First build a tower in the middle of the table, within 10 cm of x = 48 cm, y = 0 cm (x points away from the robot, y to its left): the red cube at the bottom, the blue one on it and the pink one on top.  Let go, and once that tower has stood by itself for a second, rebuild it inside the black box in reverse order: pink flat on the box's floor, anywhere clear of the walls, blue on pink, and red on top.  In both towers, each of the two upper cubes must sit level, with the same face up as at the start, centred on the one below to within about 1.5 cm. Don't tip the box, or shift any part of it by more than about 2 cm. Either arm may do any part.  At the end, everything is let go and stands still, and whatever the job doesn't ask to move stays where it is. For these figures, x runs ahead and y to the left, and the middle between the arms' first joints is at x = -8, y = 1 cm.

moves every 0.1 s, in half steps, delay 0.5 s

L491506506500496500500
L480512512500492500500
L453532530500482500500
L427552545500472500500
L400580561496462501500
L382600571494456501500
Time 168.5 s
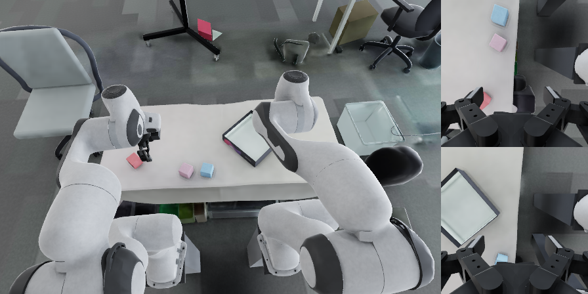C560 R547705376500600498510498401085e558620260 L422705365502600499510499401085e433620249

L375614576493452504500
L373618579491452504500
L375622580491454504500
L378624582491456504500
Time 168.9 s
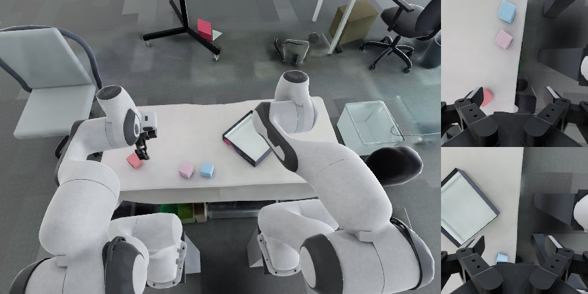C560 R547705376500600498510498401085e558620260 L416708370503600503520502402085e433618255

L381630579493456504500
L387636576493458504500
L396644570495460503500
L404652568494462501500
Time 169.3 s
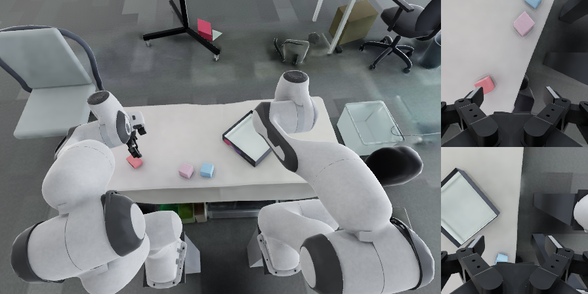C560 R547705376500600498510498401085e558620260 L396726381503600503545502411085e429613278

L418658561496466499500
L429662555496470499500
L447650541498476498500
L464634532498482498500
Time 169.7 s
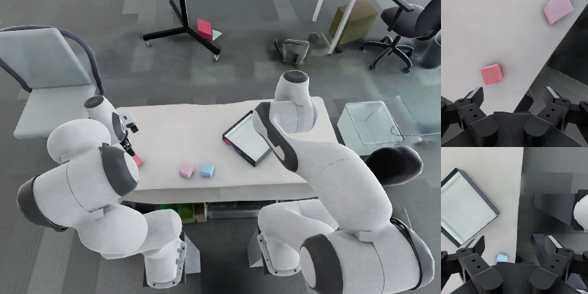C560 R547705376500600498510498401085e558620260 L382742390500600502559501420085e423614299

L478600523500488498500
L489568518500492498500
L497536515502494498500
L498516513
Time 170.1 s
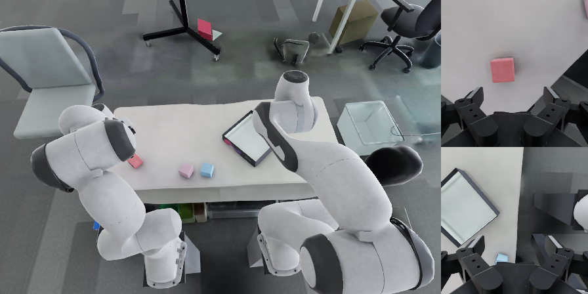C560 R547705376500600498510498401085e558620260 L371766397500600500571500429085e414623322

L500506510504494499500
L499506506
L501508504
L500508502
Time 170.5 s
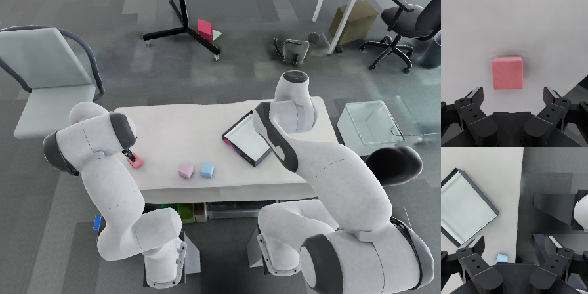C560 R547705376500600498510498401085e558620260 L369777398500600499572499431085e411630332

L500508502
L500508500
L500508500
L502506500
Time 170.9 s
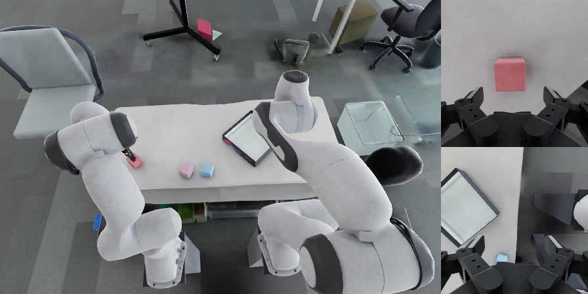C560 R547705376500600498510498401085e558620260 L368776399500600500573500432085e411630332

hold
hold
hold
hold
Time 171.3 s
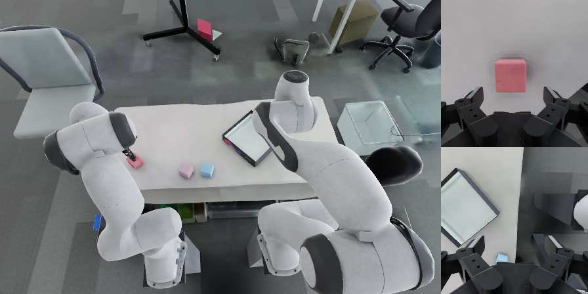C560 R547705376500600498510498401085e558620260 L368777399500600500574500433085e410630333

hold
L499510506
L500524512
L499556515500502500500
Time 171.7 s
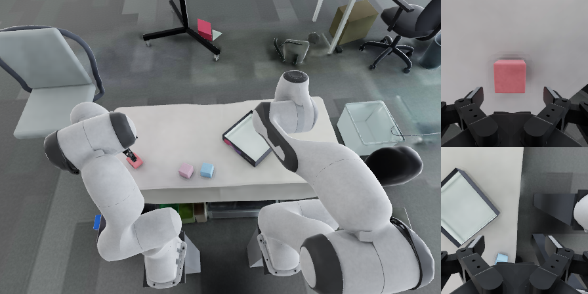C560 R547705376500600498510498401085e558620260 L369778399500600501574500433085e410632334

L499588516
L497600515
L494602511
L492578510
L492554510
L492526510
L494506509
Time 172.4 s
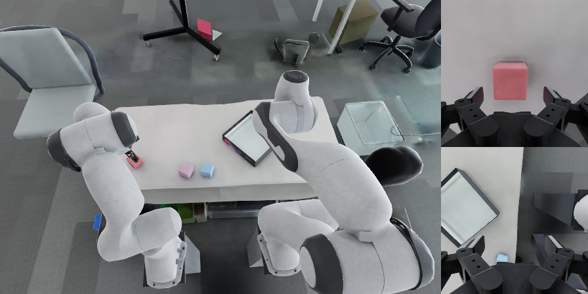C560 R547705376500600498510498401085e558620260 L370786400500600501574501433085e408636338

L493496507
L495494505
L496496503500506498460
L496496503500506498460
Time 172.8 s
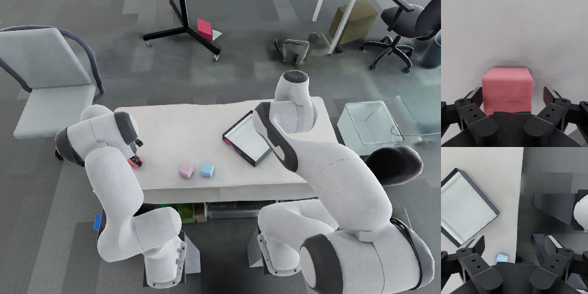C560 R547705376500600498510498401085e558620260 L369797401500600500575500434085e405643344

L498496500500504498460
L500498500500504498460
L502498498498502498460
L502498498498502498460
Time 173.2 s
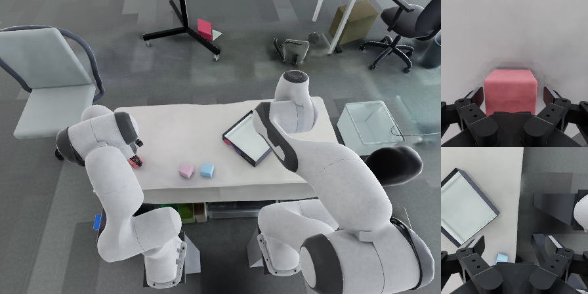C560 R547705376500600498510498401085e558620260 L369797401500600500575500434083e405644344

L502498498498500498460
L502498498498500500460
hold
hold
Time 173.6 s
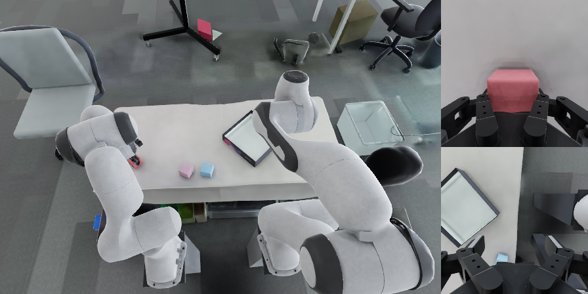C560 R547705376500600498510498401085e558620260 L368797402500600501573501432047e405644344

hold
hold
L500484498
L500472498
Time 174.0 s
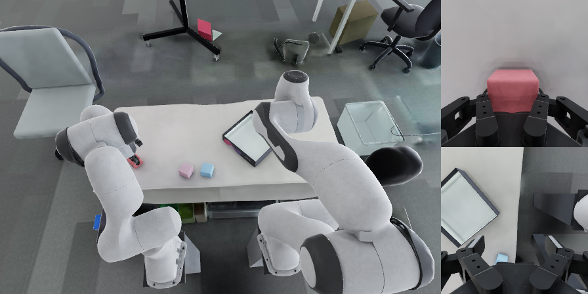C560 R547705376500600498510498401085e558620260 L369797402500600500573500432047e405643344

L531450504500496500490
L561432510500494502490
L611430516500488502490
L650436515500484502490
L674452514500482502490
L680466511500480502490
L673476508500480502490
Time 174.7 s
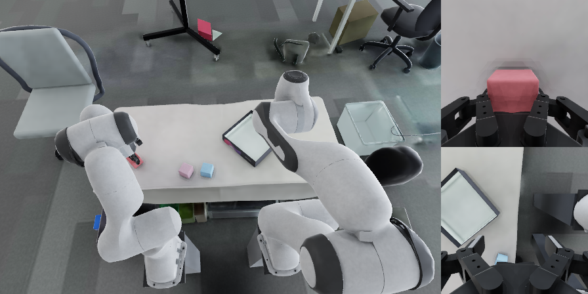C560 R547705376500600498510498401085e558620260 L371793403501600500573499432047e408641343

L665482510500480502490
L660486513500478502490
L658488515500478502490
L658490517500478502490
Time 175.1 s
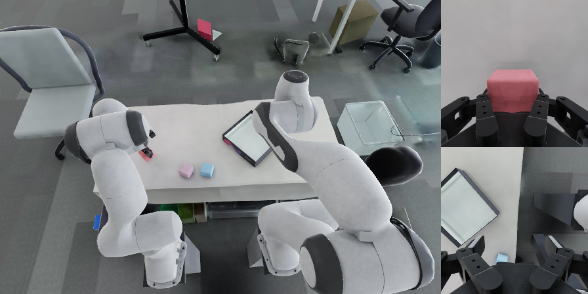C560 R547705376500600498510498401085e558620260 L395786409501600500577499437047e419636341

L658492523500478502490
L657496530500478502490
L658502535502478502490
L650514537503480504490
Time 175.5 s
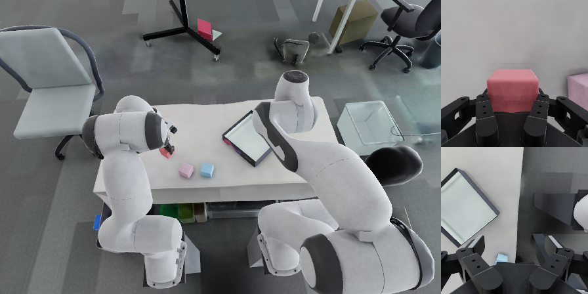C560 R547705376500600498510498401085e558620260 L426785412501600499583499444047e434634340

L644524538501480504490
L622534537501482504490
L601538537501484504490
L564540532501486504490
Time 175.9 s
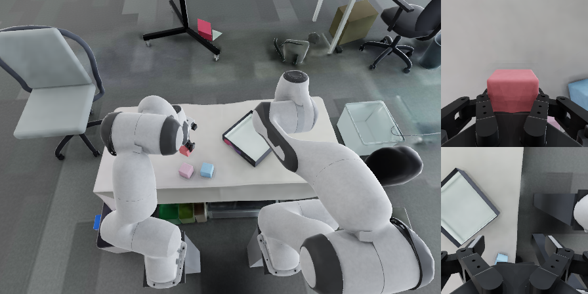C560 R547705376500600498510498401085e558620260 L450783414502600499587498451047e444635340

L536538527501488504490
L511528522501492504490
L497518517502492502490
L495512513502494502490
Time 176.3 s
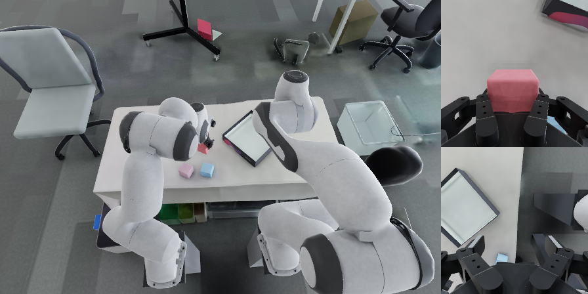C560 R547705376500600498510498401085e558620260 L474785418501600500590498457047e454639340

L494508511502494502490
L496506511
L498506511
L500506508
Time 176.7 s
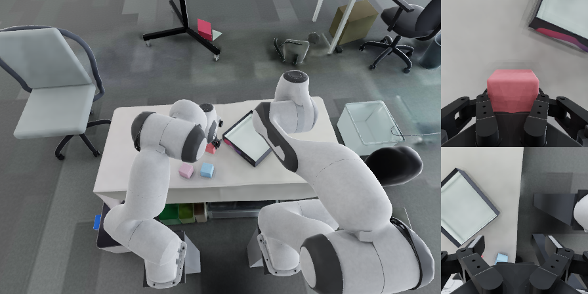C560 R547705376500600498510498401085e558620260 L477788419501600499591499459047e457642342

L501508506
L501506504
L501504504
hold
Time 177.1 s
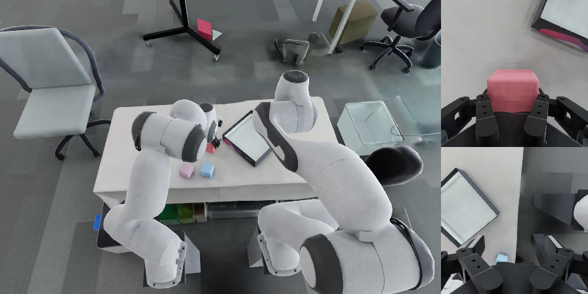C560 R547705376500600498510498401085e558620260 L477788420501600499592499460047e458643342

hold
hold
hold
hold
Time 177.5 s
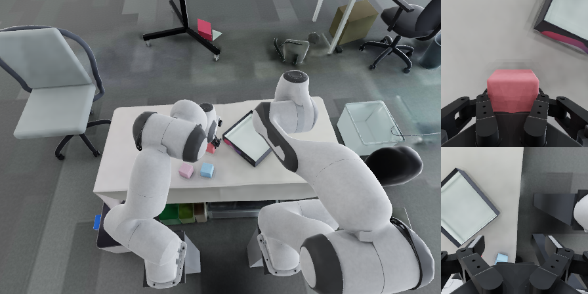C560 R547705376500600498510498401085e558620260 L477789420500600500592500461047e458643343

hold
hold
hold
L499512496
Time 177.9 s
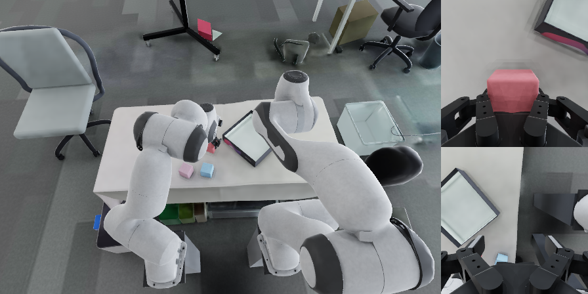C560 R547705376500600498510498401085e558620260 L477789421500600500592500461047e458644343

L499526496
L499540496
L501550496
L504544497
L508534500
L511520504
L511508506
L509502506
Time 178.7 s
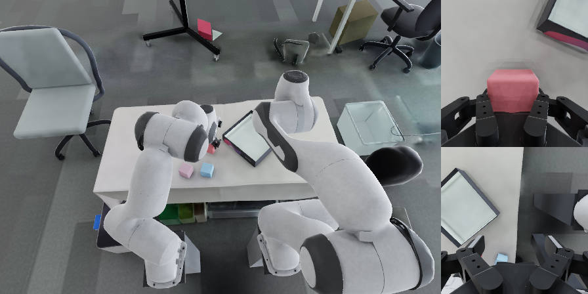C560 R547705376500600498510498401085e558620260 L475794420499600501592501462047e459646344

L509500506
L509502504
L507502503
L504504501498502498539
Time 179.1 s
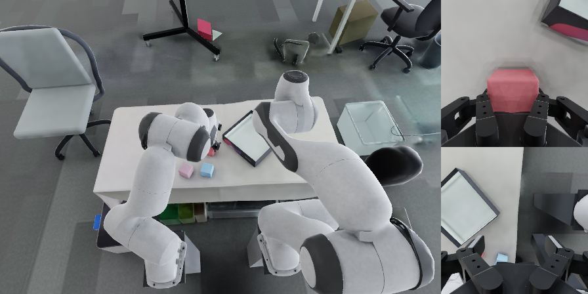C560 R547705376500600498510498401085e558620260 L475797420499600500592501462047e460648346

L500504500498502498539
L498504498498502498539
L498502498498502498530
L498500498498502500518
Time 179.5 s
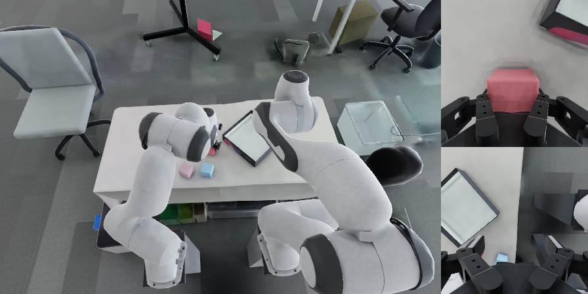C560 R547705376500600498510498401085e558620260 L477797421499600501592501462047e460648346

L498496498500500500506
L500496498
L500496498
L500496498
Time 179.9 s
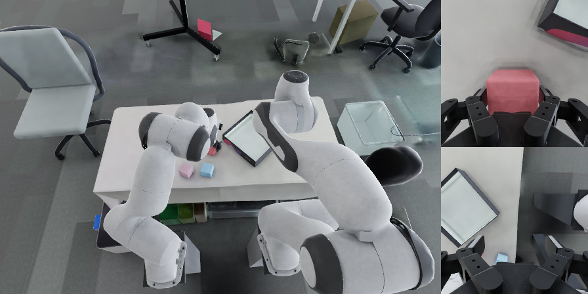C560 R547705376500600498510498401085e558620260 L477797421500600500592500462082e460649347

L502496498
L500496498
L500496498
L500496498
L500484498
L500470498
L500432498
L499396496
L494374473500524502500
L487368447500546502500
L479394415501572504500
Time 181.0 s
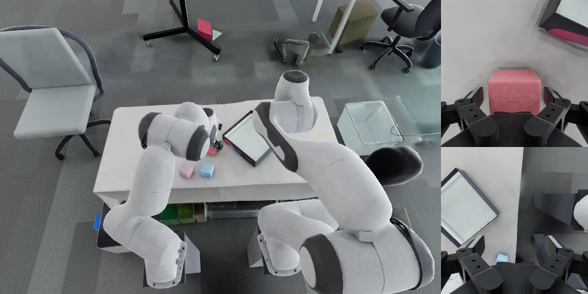C560 R547705376500600498510498401085e558620260 L477797421501600500592500462085e459648346

L470424394501588506500
L470456384501596506500
L472474381501600504500
L474488389502602502500
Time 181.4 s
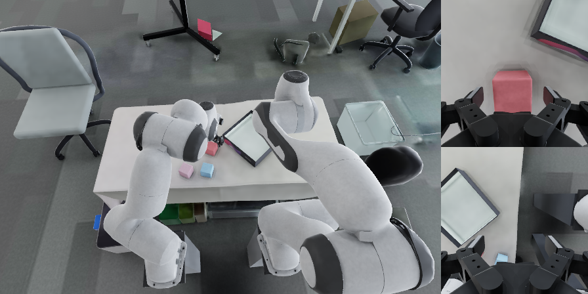C560 R547705376500600498510498401085e558620260 L479783422502600500589498454085e457641341

L473494395504604501500
L472500402506600501500
L475502407506596501500
L478506419506582501500
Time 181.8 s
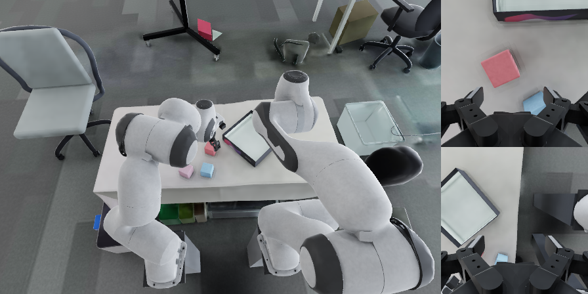C560 R547705376500600498510498401085e558620260 L477774408501600498558498419085e451630332

L482508430506570501500
L484508452506550501500
L487510468506534501500
L490504482506520501500
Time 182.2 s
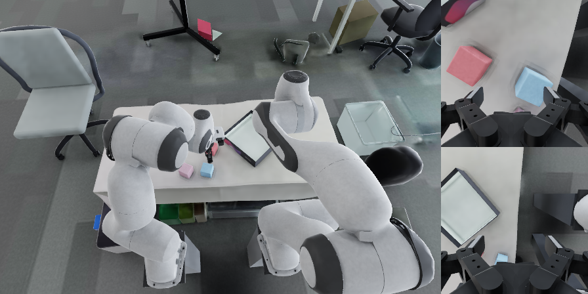C560 R547705376500600498510498401085e558620260 L474775394501600497509497400085e447626327

L492500489506512501500
L494498493506508501500
L495496495506506501500
L495496495506506501500
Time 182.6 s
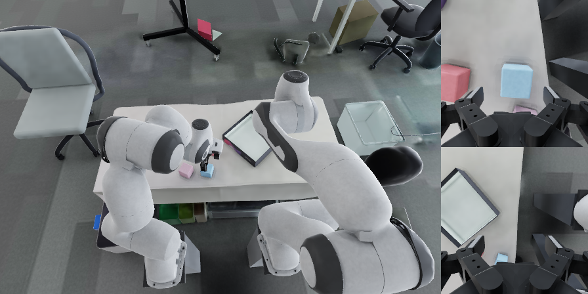C560 R547705376500600498510498401085e558620260 L473778386501600497480497402085e445624325

L493496495506506501500
L494496493
L495496495
L497494496
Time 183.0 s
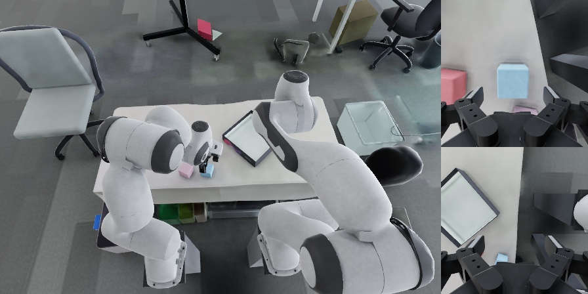C560 R547705376500600498510498401085e558620260 L473778385500600498477498403085e445624325

L500494498
L502496500
hold
hold
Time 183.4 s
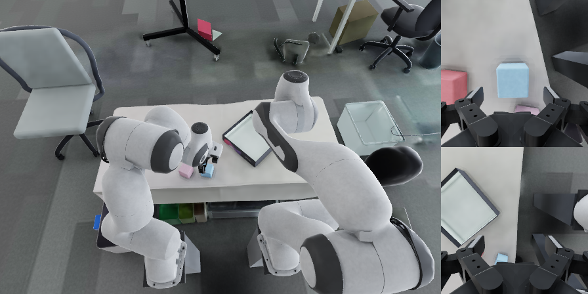C560 R547705376500600498510498401085e558620260 L472778385500600500474500403085e445624325

hold
hold
L500516502
L501530504
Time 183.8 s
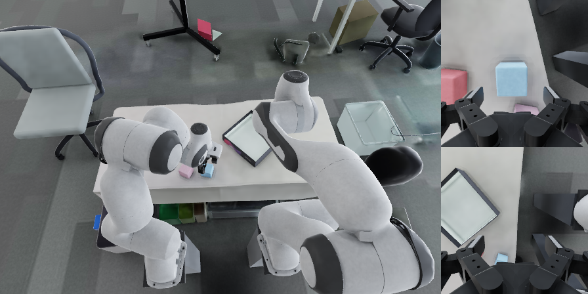C560 R547705376500600498510498401085e558620260 L472777385500600501475501403085e444623324

L501562506
L502596508
L500612508
L498618511
L501598516
L504576522
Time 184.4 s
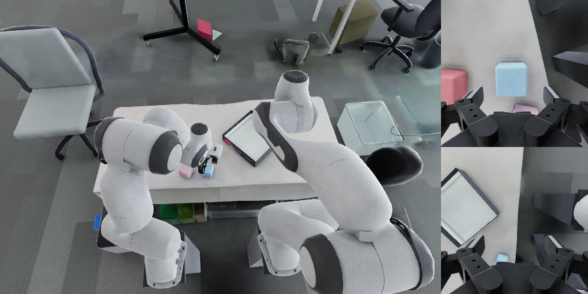C560 R547705376500600498510498401085e558620260 L472778384500600501475501403085e445625326

L505548524
L505530524
L502518522
L502516520
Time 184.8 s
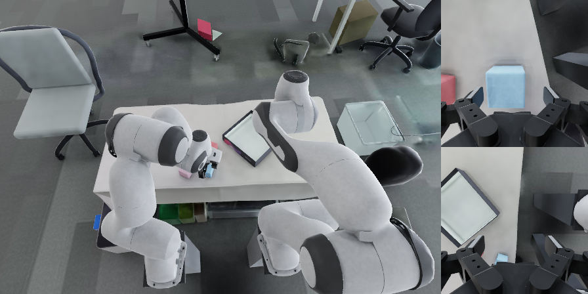C560 R547705376500600498510498401085e558620260 L471791382501600500475500403085e447630334

L500516518500500502460
L499516516500500502460
L501516514500500502460
L502516508498500502460
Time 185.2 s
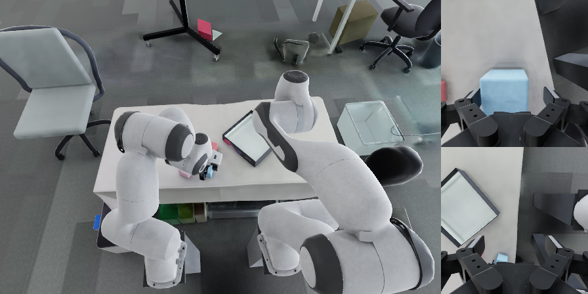C560 R547705376500600498510498401085e558620260 L472795383501600500475500403085e449635338

L501512504498500502460
L500510502498500500460
L500508502498498500460
L500508502498498500460
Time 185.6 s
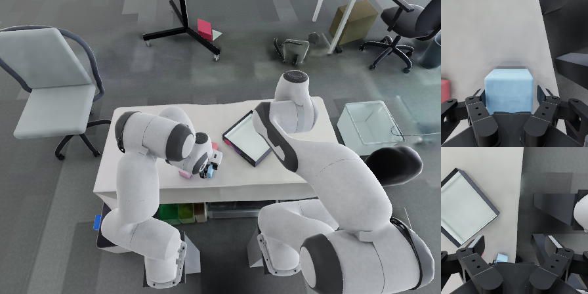C560 R547705376500600498510498401085e558620260 L472795385501600500475501403053e450635338

L500508502
L500508502
L500508502
L500508502
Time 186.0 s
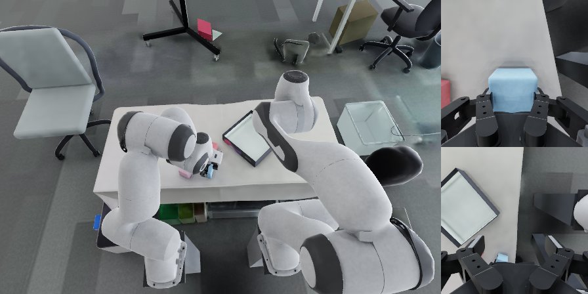C560 R547705376500600498510498401085e558620260 L472796385500600500475501403047e450635338

L500494502
L500478502
L503438514498502500490
L504398528
L509366565498508500490
L511346596500514498490
L511362624500520498490
L510390639497522496490
L511436624495522497490
L514472609495520497490
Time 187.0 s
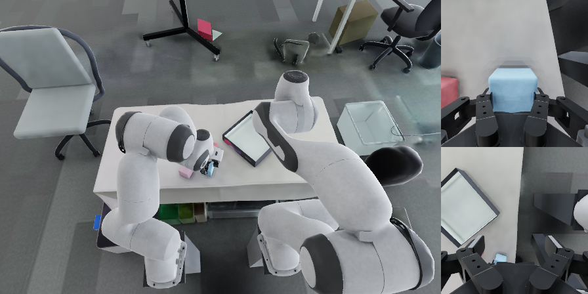C560 R547705376500600498510498401085e558620260 L473790390499600500475500403047e449633336

L517504574493516495490
L515524546493512495490
L512522520493508495490
L507510505493506495490
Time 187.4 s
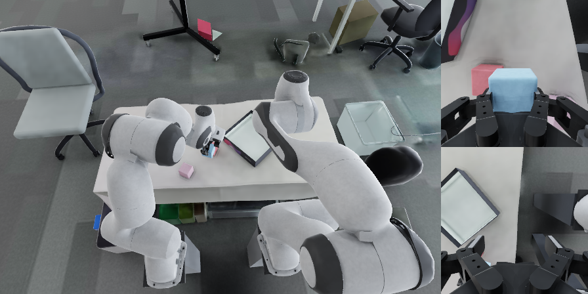C560 R547705376500600498510498401085e558620260 L474770413498600503466502406047e445630333

L504496497495506495490
L503484495497506495490
L503480493497506495490
L503480493497506495490
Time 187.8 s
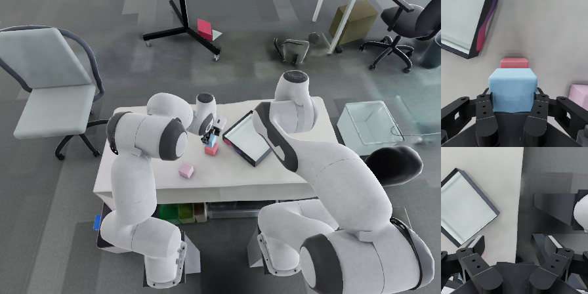C560 R547705376500600498510498401085e558620260 L476773422498600502462501407047e445633338

L500482492497504496490
L498484490
L500486490
L502490489
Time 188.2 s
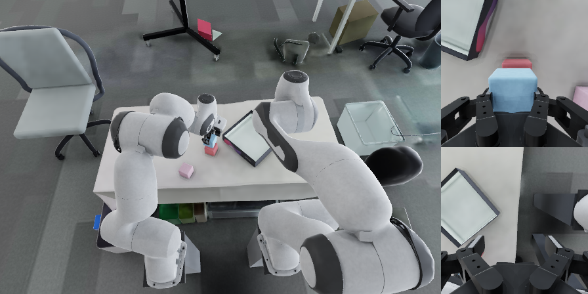C560 R547705376500600498510498401085e558620260 L476774422499600501461501408047e446635340

L502496489
L500500490
L498504492
L499504494
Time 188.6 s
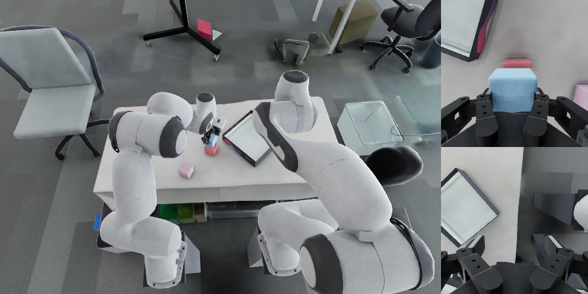C560 R547705376500600498510498401085e558620260 L476773422500600500459500409047e444635339

L500502498
hold
L501498504
L501498504
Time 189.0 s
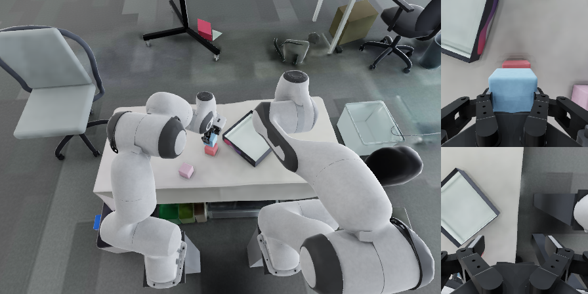C560 R547705376500600498510498401085e558620260 L477772421500600500460500408047e444634339

L501500504
hold
hold
hold
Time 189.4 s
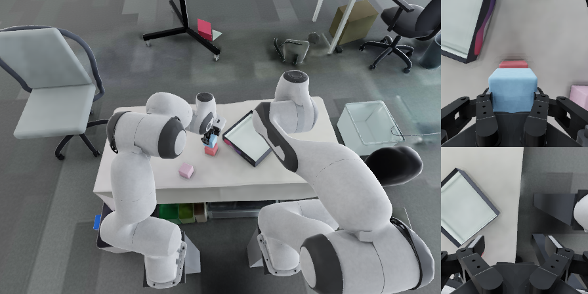C560 R547705376500600498510498401085e558620260 L476772421500600499460499408047e444634339

hold
L500514498
L499526496
L499540496
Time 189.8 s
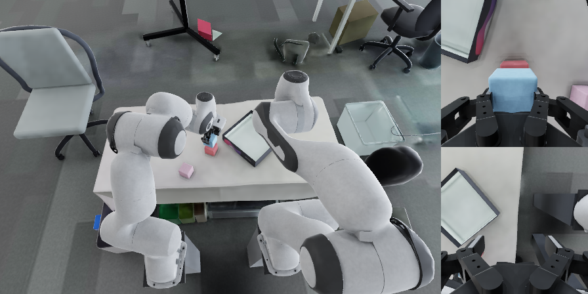C560 R547705376500600498510498401085e558620260 L477772421500600500460500408047e444634338

L500552498
L501552504
L502546508
L502534510
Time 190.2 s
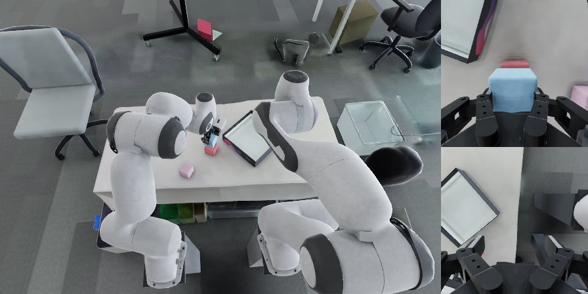C560 R547705376500600498510498401085e558620260 L476773420500600500460500408047e444634339

L502522512
L505516513
L505512513
L505512513
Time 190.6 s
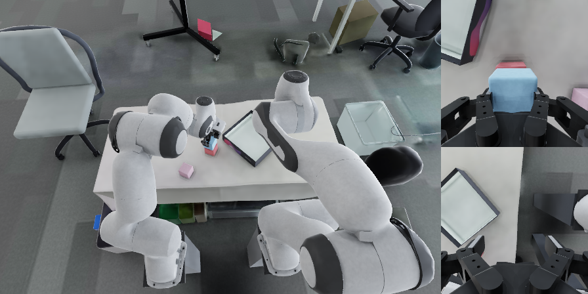C560 R547705376500600498510498401085e558620260 L476778419501600500460500408047e445635340

L505512513
L502510510
L499506506
L498502502498500500539
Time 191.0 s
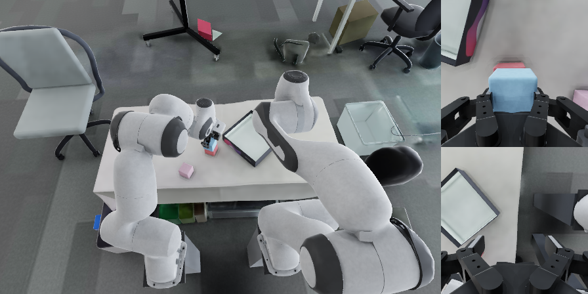C560 R547705376500600498510498401085e558620260 L476779419501600500460500408047e445637341

L498498500500500500539
L498496498500500500539
L497496496498500500530
L497496496498500500518
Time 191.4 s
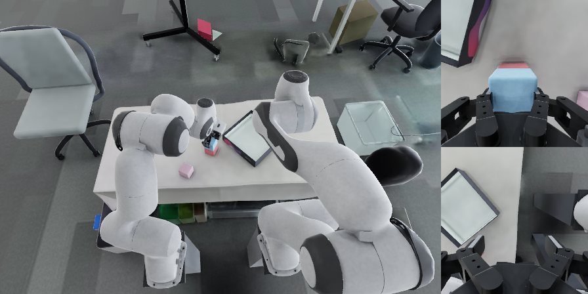C560 R547705376500600498510498401085e558620260 L477780420501600500460500408047e446638342

L497496496498500500506
L497496496
L497496496
L497496496
